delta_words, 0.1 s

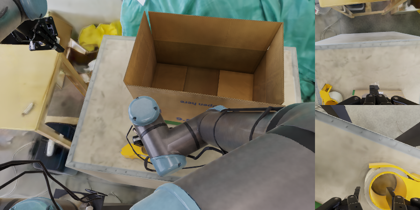R -73 810 209, 1 100 0, -98 0 -21, 48. L -369 573 466, 29 96 -6, 20 0 98, 1. Camera 889, -8 91 40, 100 8 0

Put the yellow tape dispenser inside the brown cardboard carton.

R right 7 away 1 tipaway 0 close 1 L right 0 close 1
